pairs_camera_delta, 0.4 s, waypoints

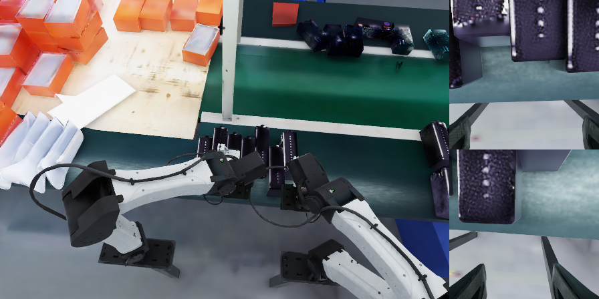R 191 138 788, -9 17 98, 99 7 8, 50. L 5 106 805, 4 17 98, 99 8 -6, 85. Camera 858, 1 -48 -88

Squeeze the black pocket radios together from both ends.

R: position x=-4 y=-29 z=+62 rotation rx=+3.2 ry=-0.1 rz=+2.6 grip=-1 | L: position x=+21 y=-15 z=+57 rotation rx=+2.4 ry=+3.5 rz=-4.6 grip=+2
